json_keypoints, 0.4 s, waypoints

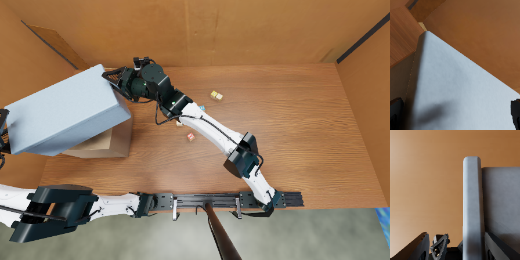R 392 311 373, 27 96 4, 3 4 -100, 43. L 251 592 377, 94 -2 -35, 27 -56 78, 88. Camera 68 36 788, 33 1 -94, -2 -100 -2
{"right": {"points": [359.6, 195.6, 367.8, 391.5, 309.8, 404.5, 393.2, 312.1, 341.2]}, "left": {"points": [138.9, 594.8, 418.9, 266.3, 562.0, 419.6, 236.7, 622.7, 335.4]}}

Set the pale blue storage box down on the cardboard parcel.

{"right": {"points": [363.6, 210.8, 335.5, 392.2, 325.9, 372.1, 393.7, 328.3, 309.1]}, "left": {"points": [146.6, 604.3, 376.2, 272.8, 569.0, 382.4, 246.6, 618.3, 292.4]}}
